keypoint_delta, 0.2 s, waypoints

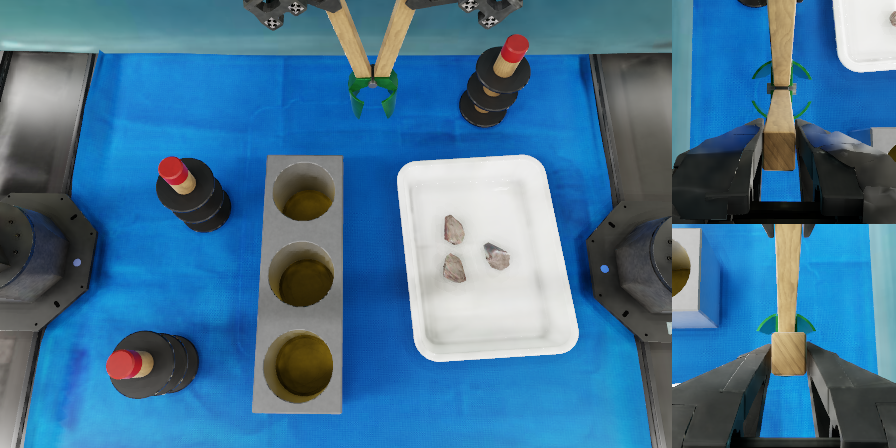R 80 380 366, -65 76 2, 3 0 100, 16. L -4 384 369, 64 76 -1, -3 1 -100, 16. Camera 676, -1 96 29, 100 1 0

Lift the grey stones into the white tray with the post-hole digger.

R476512528498499517497499485 L476509524501499518500499486
